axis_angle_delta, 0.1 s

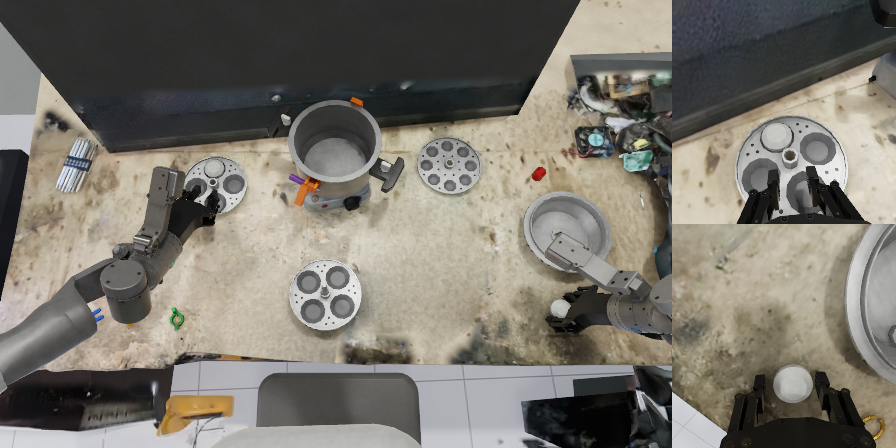R 290 -390 19, 17 17 -97, 72 -69 0, 48. L 500 242 42, 83 -24 -50, -28 -96 0, 27. Camera 146 0 849, 34 0 -94, 0 -100 0

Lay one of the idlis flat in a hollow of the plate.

right position: 0.0 0.0 0.0; rotation: 0.21 0.61 0.76 0.1; gripper: 3.5
left rotation: -0.57 -0.54 0.62 0.1; gripper: 2.6
